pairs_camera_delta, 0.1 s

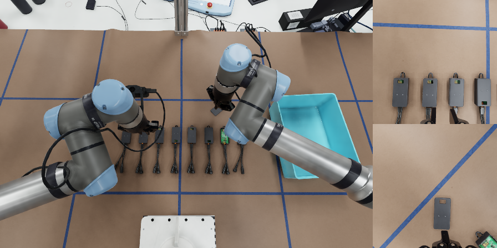R 126 -73 809, -3 34 94, 68 70 -23, 0. L -155 27 722, 4 29 96, 100 -1 -4, 26. Camera 796, 1 -34 -94

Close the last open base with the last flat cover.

R: position x=-4 y=+0 z=+2 rotation rx=-0.1 ry=+1.9 rz=+2.1 grip=-1 | L: position x=-114 y=-15 z=-10 rotation rx=-1.9 ry=-1.4 rz=+0.5 grip=+1
